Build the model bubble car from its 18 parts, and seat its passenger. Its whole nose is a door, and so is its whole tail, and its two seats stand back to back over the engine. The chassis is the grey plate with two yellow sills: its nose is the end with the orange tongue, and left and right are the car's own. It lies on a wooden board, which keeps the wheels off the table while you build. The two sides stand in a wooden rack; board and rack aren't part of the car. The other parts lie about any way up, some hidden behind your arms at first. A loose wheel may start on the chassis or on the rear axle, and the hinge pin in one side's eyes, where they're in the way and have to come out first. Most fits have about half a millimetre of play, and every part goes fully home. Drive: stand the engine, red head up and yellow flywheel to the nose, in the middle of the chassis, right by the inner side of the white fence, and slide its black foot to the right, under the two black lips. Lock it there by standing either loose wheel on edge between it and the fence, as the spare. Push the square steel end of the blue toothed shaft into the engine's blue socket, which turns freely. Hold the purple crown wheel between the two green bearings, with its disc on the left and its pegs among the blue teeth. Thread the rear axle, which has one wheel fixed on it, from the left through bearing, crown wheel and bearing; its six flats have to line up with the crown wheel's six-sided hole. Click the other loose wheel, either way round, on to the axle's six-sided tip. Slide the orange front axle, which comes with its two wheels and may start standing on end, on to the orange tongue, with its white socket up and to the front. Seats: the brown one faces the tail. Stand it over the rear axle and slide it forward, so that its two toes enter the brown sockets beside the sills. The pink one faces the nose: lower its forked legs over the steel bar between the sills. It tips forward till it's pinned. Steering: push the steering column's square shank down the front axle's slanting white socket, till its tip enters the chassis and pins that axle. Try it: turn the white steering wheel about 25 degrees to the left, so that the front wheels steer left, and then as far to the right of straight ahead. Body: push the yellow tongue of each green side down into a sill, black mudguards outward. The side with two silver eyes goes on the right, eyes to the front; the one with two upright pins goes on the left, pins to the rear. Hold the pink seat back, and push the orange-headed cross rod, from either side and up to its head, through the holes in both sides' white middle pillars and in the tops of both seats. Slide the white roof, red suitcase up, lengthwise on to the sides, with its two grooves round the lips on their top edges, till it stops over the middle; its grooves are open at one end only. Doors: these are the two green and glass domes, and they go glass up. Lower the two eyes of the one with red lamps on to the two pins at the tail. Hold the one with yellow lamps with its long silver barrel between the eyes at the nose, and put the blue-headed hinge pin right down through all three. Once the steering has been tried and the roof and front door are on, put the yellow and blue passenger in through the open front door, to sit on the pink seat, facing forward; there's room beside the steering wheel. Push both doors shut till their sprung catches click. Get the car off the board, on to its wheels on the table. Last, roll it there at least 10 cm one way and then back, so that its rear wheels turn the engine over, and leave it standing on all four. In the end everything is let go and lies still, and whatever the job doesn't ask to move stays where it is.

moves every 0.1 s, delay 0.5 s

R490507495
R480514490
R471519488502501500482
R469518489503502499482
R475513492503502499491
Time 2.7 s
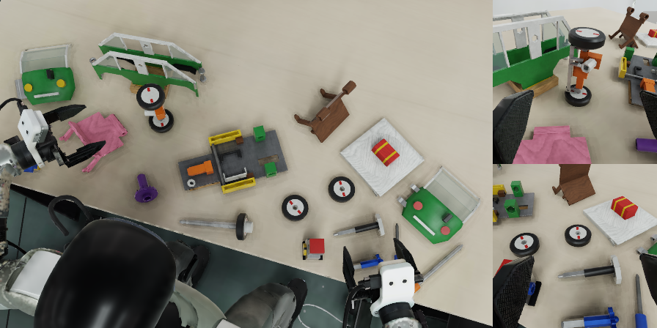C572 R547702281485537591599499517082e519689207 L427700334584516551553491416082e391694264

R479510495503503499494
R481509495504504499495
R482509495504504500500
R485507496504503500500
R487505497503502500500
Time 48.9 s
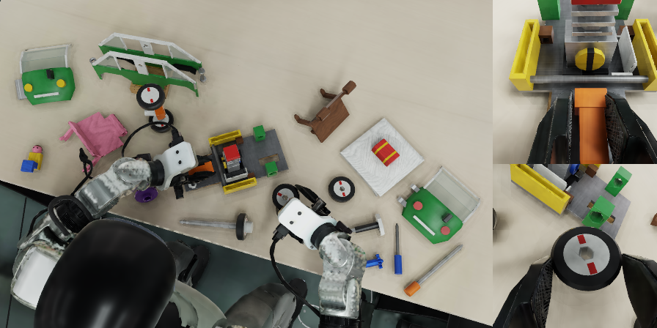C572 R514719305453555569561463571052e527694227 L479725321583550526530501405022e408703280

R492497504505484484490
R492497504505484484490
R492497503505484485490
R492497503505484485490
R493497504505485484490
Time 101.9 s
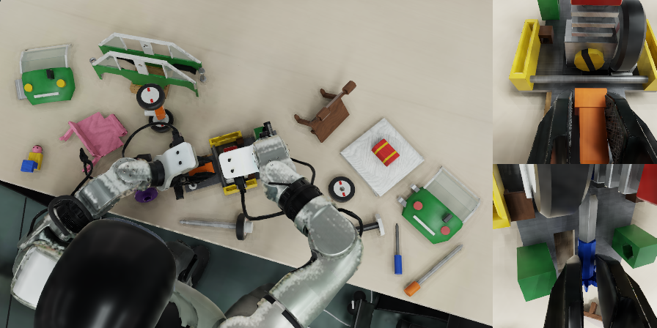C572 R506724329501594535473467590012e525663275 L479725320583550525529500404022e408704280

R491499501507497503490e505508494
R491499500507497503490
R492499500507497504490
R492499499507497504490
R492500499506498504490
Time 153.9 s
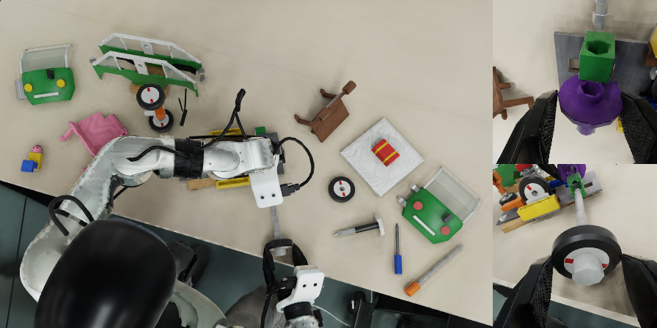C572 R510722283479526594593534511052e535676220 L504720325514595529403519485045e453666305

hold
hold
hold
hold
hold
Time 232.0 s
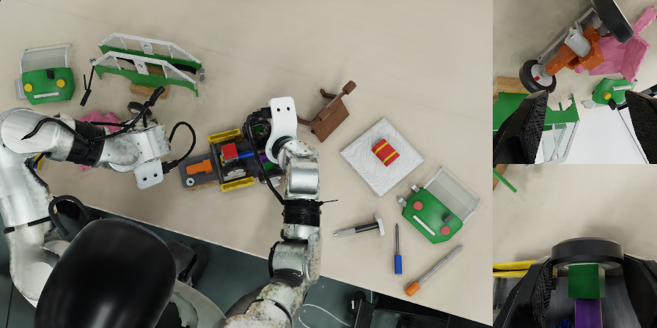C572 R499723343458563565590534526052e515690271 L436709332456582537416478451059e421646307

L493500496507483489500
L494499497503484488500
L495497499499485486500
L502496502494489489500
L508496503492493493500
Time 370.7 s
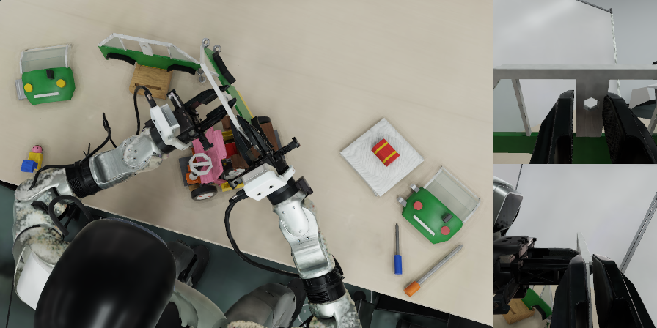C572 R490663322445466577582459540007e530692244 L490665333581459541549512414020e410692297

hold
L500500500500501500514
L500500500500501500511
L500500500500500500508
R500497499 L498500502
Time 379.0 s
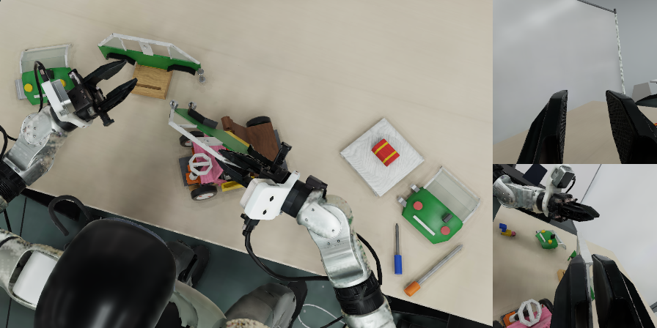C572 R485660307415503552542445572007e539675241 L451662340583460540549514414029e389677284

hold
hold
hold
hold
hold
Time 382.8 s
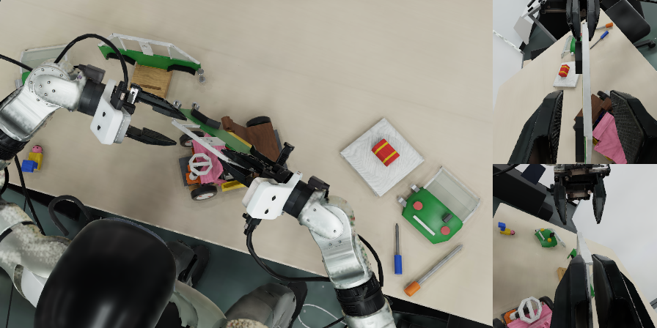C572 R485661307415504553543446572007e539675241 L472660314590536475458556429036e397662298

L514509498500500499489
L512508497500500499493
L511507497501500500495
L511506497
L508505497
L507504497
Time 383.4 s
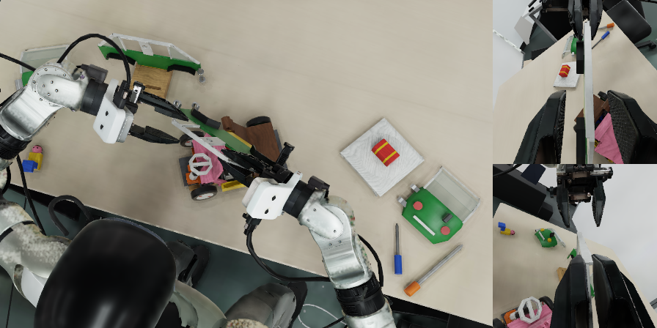C572 R485661307415504553543446572007e539675241 L473661314590535475459556428029e398663299

L508503497
L508503497
L508503497
L508503497
L508503496
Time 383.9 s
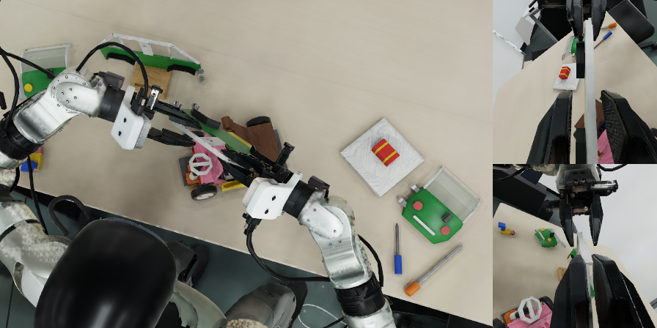C572 R485661307415504553543446572007e539675241 L478664313591535476459556428022e400665301

L506502497
L503501498500500500478
L501500498500500500478
L501500498500500500492
L501499499500500500494
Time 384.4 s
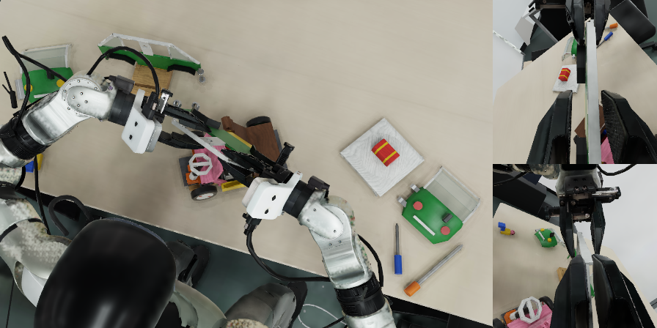C572 R485661307415504553543446572007e539675241 L481665313591535476459556428022e402665302

L501499499500500500494
L501499499500500499494
hold
hold
hold
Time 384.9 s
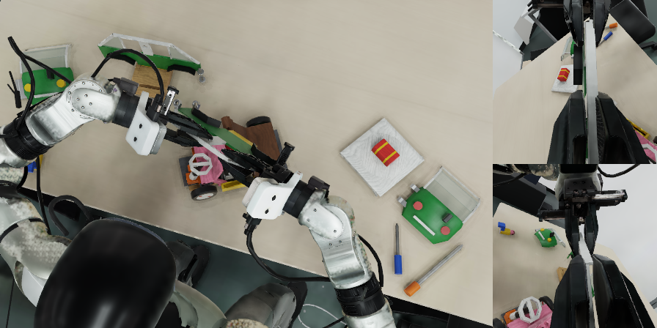C572 R486661307415504553543446572007e539675241 L482666312590535476459556428007e402665302

hold
R499500500500499500514
R499500500500499500511
R499500500500499500507
hold
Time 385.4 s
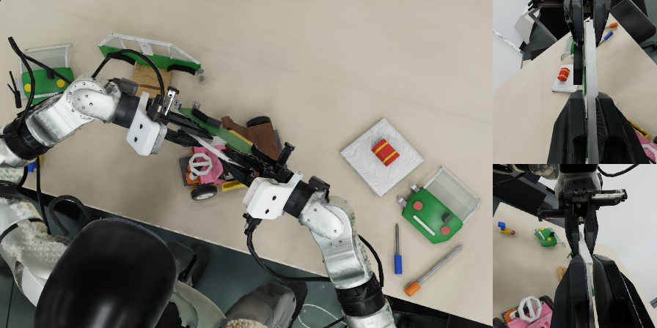C572 R486661307415504553543446572007e539675241 L482666312590535476459556428007e402665302

hold
hold
hold
hold
hold
hold
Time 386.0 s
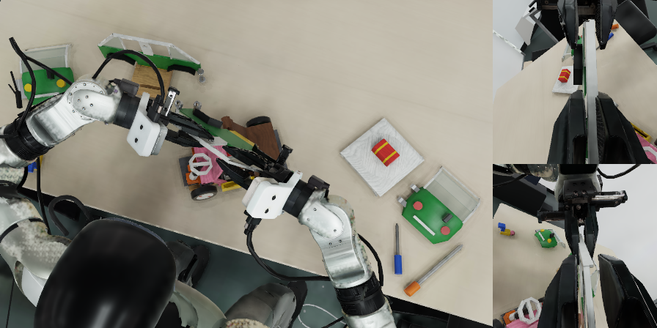C572 R485660307415503553543446572017e539675241 L482666312591534476459556428007e402666302

R507500495
R513500492
R516498490
R510495494
R508495494
R508497495
R509497494
R508497495
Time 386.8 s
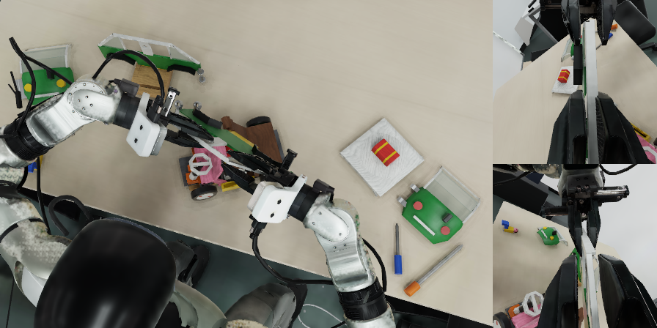C572 R488662305415505552542446573017e539675239 L482666312591535475459556428007e402666302

R508497495
R508498495
R507498496
R504498498
R502498499
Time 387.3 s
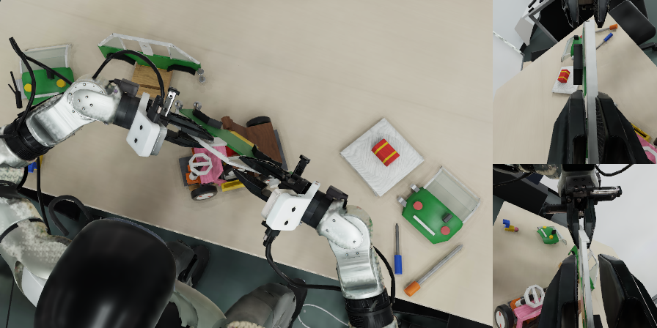C572 R492661303415504552542446573017e539674235 L482666312591535475459556428007e402666302

hold
hold
hold
hold
hold
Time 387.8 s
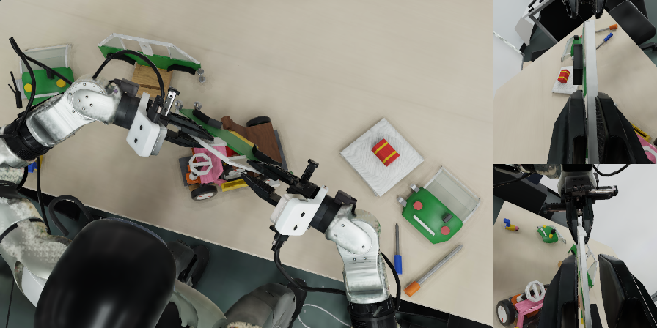C572 R494661302415504552542446572017e539674233 L482666312591535475459556428007e402666302

hold
R497499488
R495497477
R494505471502502498517
R496511473506503497517
R500523482509508492526
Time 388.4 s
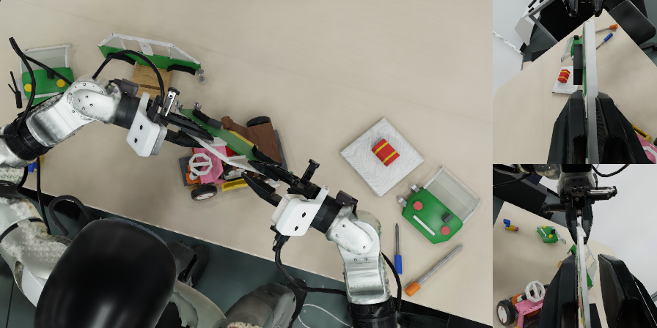C572 R494660301415503553543446572017e539674232 L482666312591535475459556428007e402666302

R504531491510513488519
R502523497507509490509
R503524502507509490513
R505529506507511491512
R506539511506514490513
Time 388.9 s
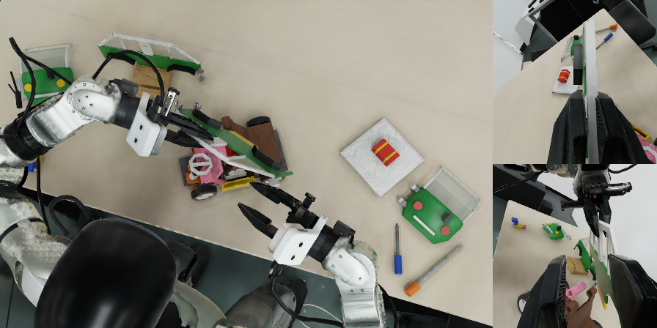C572 R494665292418504557546447571037e536674221 L482666312591535475459556428007e402666302

R505541514505513489508
R504542518505513490505
R503541520505512491500
R499530513502508493500
R497527513501506494500
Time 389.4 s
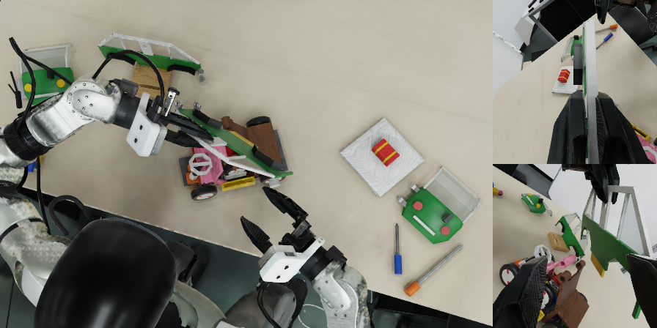C572 R497676293431507572550433554063e529683214 L482666312591535475459556428007e402666302

R497525514502505495500
R498525516502505496500
R497521511501504497500
R495518508
R494515506
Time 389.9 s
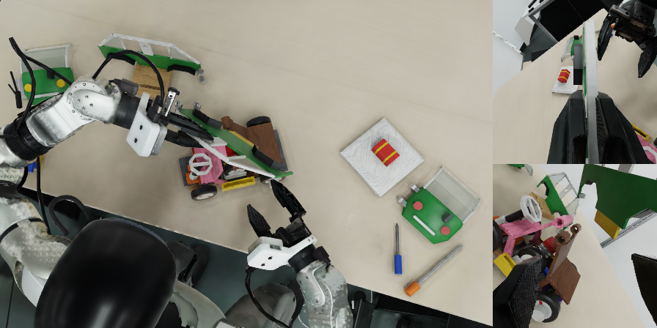C572 R500691300447508584549422539069e524692216 L482666312591535475459556428007e402666302

R493512504
R493510503
R493509503
R493508503
R493508503
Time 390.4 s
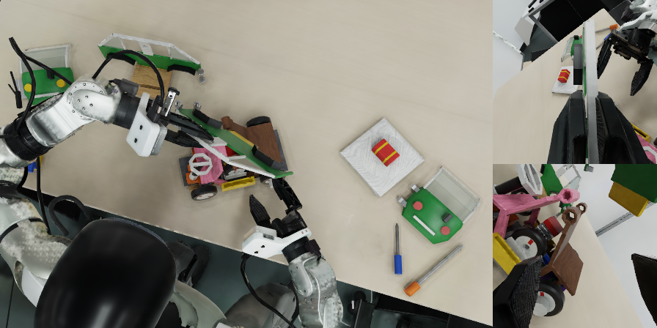C572 R502700306454509588548419533069e521697219 L482666312591535475459556428007e402666302

R493506502
R493504501
R493502500
R493500500
R493499499
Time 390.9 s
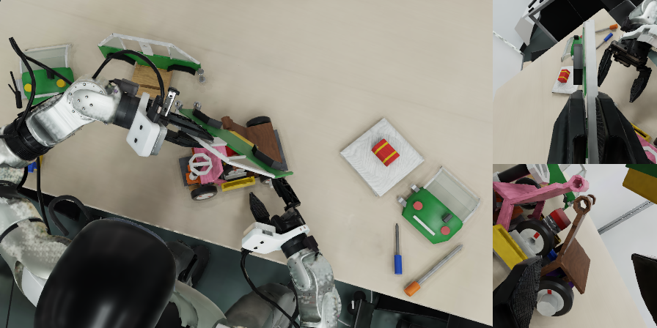C572 R502704308454509589548419533069e521698221 L482666312591535475459556428007e402666302

R492499499
R492499499
R494499499
R497500500
hold
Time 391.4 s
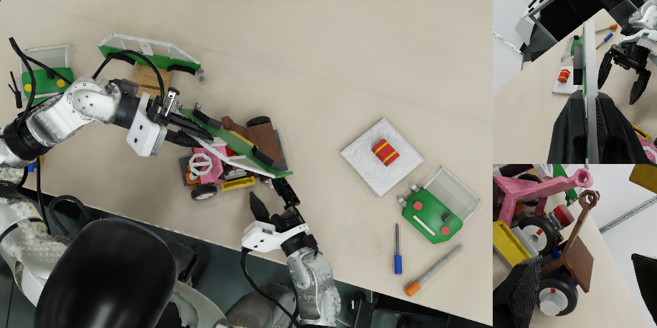C572 R502705309454510589548419534069e520699222 L482666312591535475459556428007e402666302

hold
hold
hold
L504500511496494501494
L508500521491488502494
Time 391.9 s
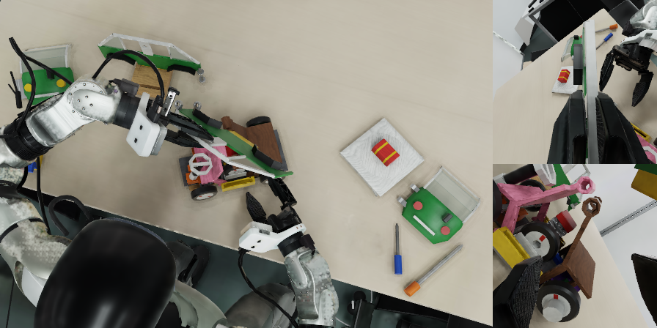C572 R500705309453509588548419534069e520699222 L482666312591535475459556428007e403665302

L510502531487483503494
L509506534485482504494
L508509537485482506494
L507511537486483506494
L505514537486483507494
L504515536486483508494
L502517534487483509494
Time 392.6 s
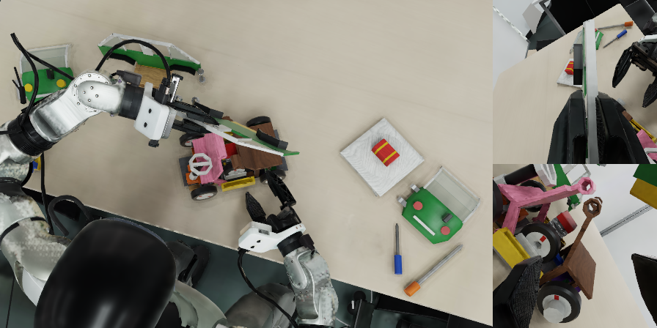C572 R500705309453509588548419534069e520699222 L485665319593534485469548418007e405665304

L501519532488483510494
L499521528488483512494
L498522525488484512494
L496525518488485513494
L495527513489485514494
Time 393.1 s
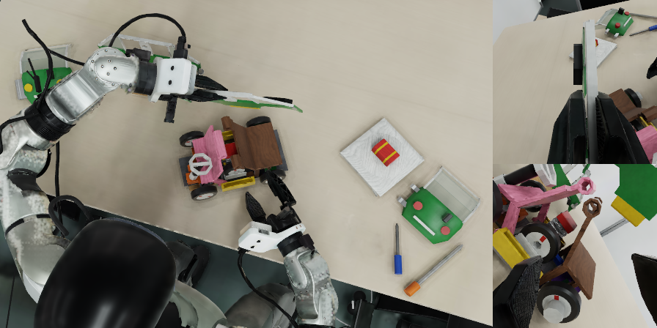C572 R500705309453509588548419534069e520699222 L488670336591542501490524404007e413663308

L496526503491488514494
L497522496493491512494
L498518492495493509494
L500512491497496507494
L502508490498498504494
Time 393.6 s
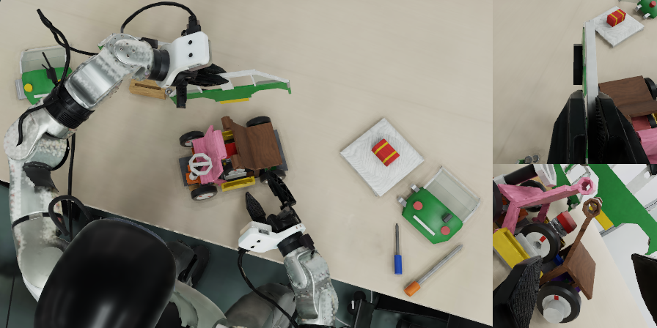C572 R500705309453509588548419534069e520699223 L487679345582556512509507401007e419661310

L503505491
L504503491
L504502491500501501494
L504502491
L504503491500501502494
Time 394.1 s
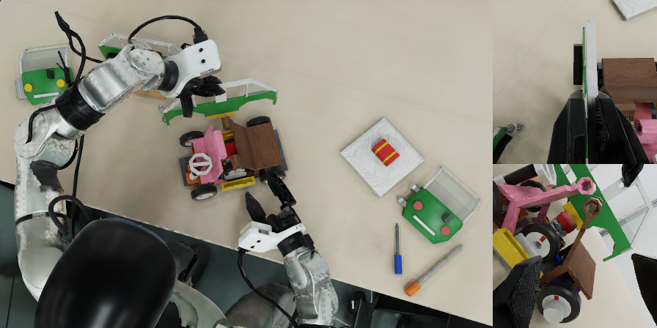C572 R500705309453509588548419534069e520699223 L485689344570570516523499403007e422662311

L503501493
L503499496e503505500
L502498498e502504500
L501497500
L501497500
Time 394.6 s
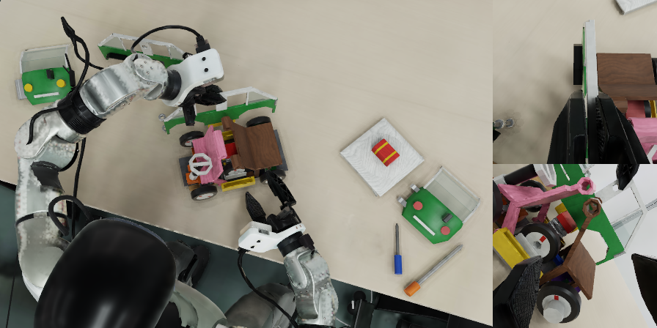C572 R500705309453509588548419534069e520699223 L486691342569571516524498403007e422663311

L501497499
L501498500
L501498500
hold
hold
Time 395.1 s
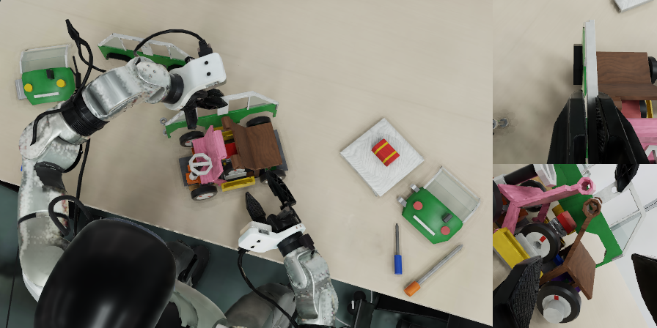C572 R500705309453509588548419534069e520699223 L486691340569571515524497403007e422665311

hold
hold
L500502499501499496494
L499504499502499492494
L500502498502499493494
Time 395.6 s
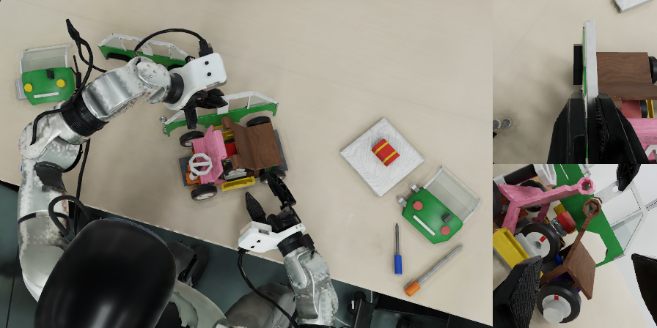C572 R500705309453509588548419534069e520699223 L487691340568571516523499403007e422665311

L501497499502500496494
L502497499
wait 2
L500501498
L501503496
L501504495
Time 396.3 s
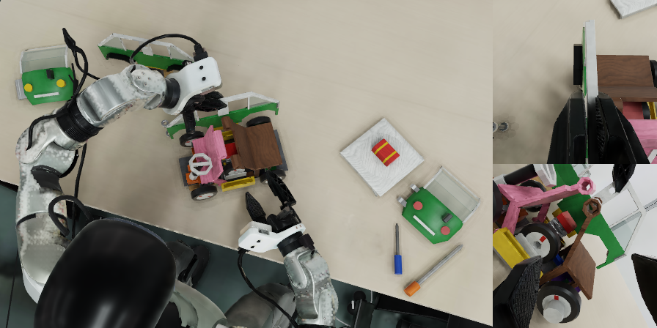C572 R500705309453509588548419534069e520699223 L486692340572567518524500403007e420668310

L501504495
L501505495
L501506497
L500507499
L500507499
L501507499
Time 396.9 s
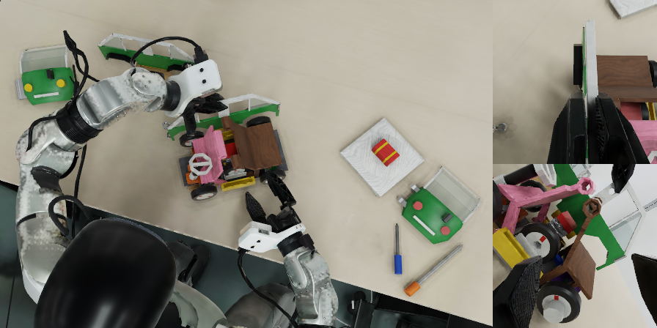C572 R500705309453509588548419534069e520699223 L487692339573566518525500403007e419669310

L500508500
L500506501
L500505500
L500505500
L500505500
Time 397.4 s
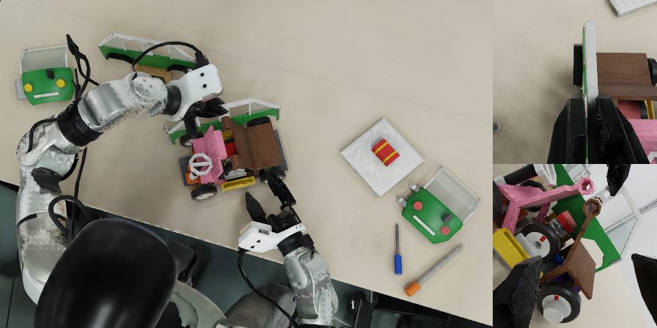C572 R500705309453509588548419534069e520699223 L487695338573566518524499403007e419671309

L500505500
L500505500
L500505500
L500505500
L500505500
L499504500
L499504500
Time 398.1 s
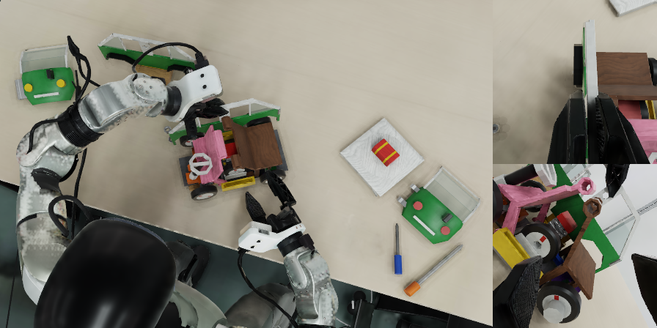C572 R500705309453509588548419534069e520699223 L487695338573566518524499403007e419671309

L499505500
L499505500
L499502500
L499500500
L499502500
L498503500
L499504500
L499504500
L499504500
L499504500
L499504500
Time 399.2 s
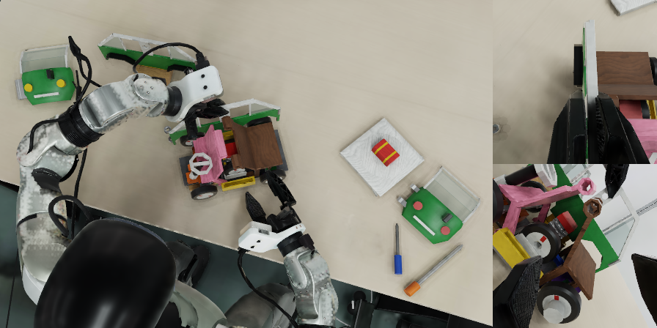C572 R500705309453509588548419534069e520699223 L487695338573566518524500403007e419671309

L499504500
L499504500
L499504500
L499503500
L499503500
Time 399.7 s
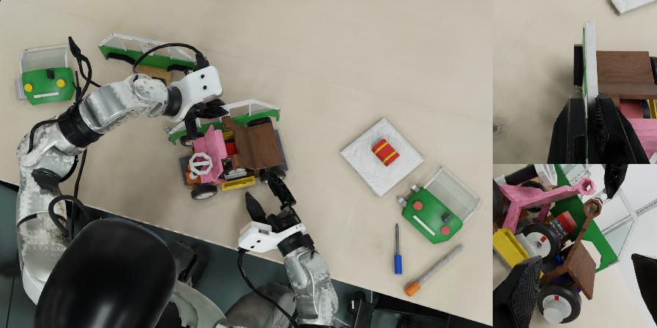C572 R500705309453509588548419534069e520699223 L487696338573566518524500403007e419671309

L499502500
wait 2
L499504500
L499506500
L499508500
L499509500
L499505500
L499502500
hold
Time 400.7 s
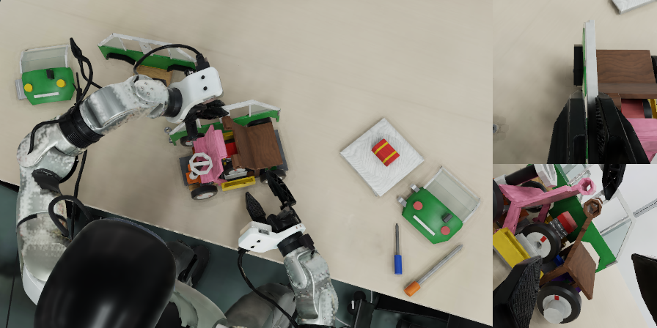C572 R500705309453509588548419534069e520699223 L487697338573566518524500403007e419672309

hold
hold
hold
hold
hold
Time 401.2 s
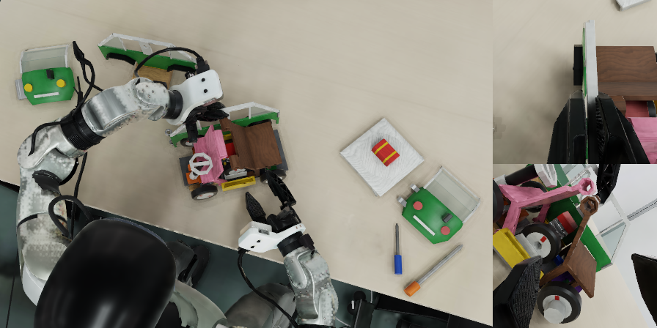C572 R500705309453509588548419534069e520699223 L487699338573566518524499403007e418673309

L499501500499500500514
L500501500499500500507
hold
L501497500
L501497500
L501497500
L501498500
L501498500
L501498500
